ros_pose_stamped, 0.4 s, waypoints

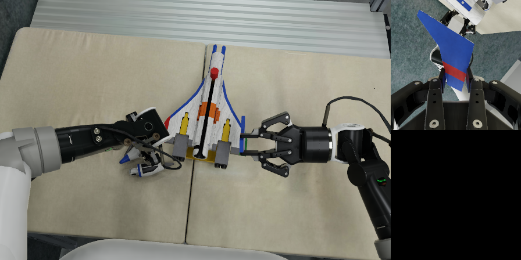R 386 -112 236, -1 99 -16, -81 -10 -58, 34. L 428 147 63, 13 30 -95, 80 53 28, 46. Camera 98 -28 962, 39 3 -92, 8 -100 0
right_pose: {position: {x: 0.3857, y: -0.1119, z: 0.2356}, orientation: {x: -0.679, y: 0.343, z: 0.300, w: 0.576}}
right_gripper: {position: 0.0343}
left_pose: {position: {x: 0.4280, y: 0.1472, z: 0.0632}, orientation: {x: -0.455, y: -0.875, z: -0.164, w: 0.012}}
left_gripper: {position: 0.0462}

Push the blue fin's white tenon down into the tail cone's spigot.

right_pose: {position: {x: 0.3838, y: -0.1071, z: 0.2290}, orientation: {x: -0.623, y: 0.372, z: 0.318, w: 0.610}}
right_gripper: {position: 0.0000}
left_pose: {position: {x: 0.4278, y: 0.1462, z: 0.0632}, orientation: {x: -0.456, y: -0.875, z: -0.162, w: 0.012}}
left_gripper: {position: 0.0473}
